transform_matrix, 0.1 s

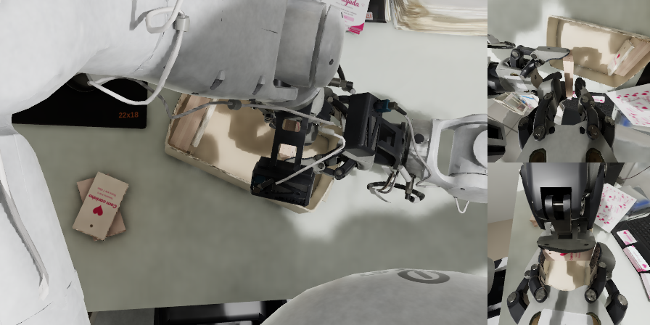R 324 -16 154, 25 91 -34, 97 -26 1, 91. L 327 -8 177, -7 -31 -95, 26 91 -32, 23. Camera 146 206 876, 18 -20 -96, -5 -98 20
right matrix: 0.080 0.966 0.248 0.324 0.334 -0.260 0.906 -0.016 0.939 0.011 -0.343 0.154; gripper: 0.091
left matrix: -0.963 0.258 -0.074 0.327 0.268 0.913 -0.307 -0.008 -0.012 -0.315 -0.949 0.177; gripper: 0.023

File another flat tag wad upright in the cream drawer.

right matrix: 0.083 0.965 0.250 0.325 0.333 -0.264 0.905 -0.015 0.939 0.008 -0.343 0.155; gripper: 0.072
left matrix: -0.963 0.258 -0.073 0.328 0.267 0.913 -0.307 -0.008 -0.012 -0.315 -0.949 0.173; gripper: 0.000
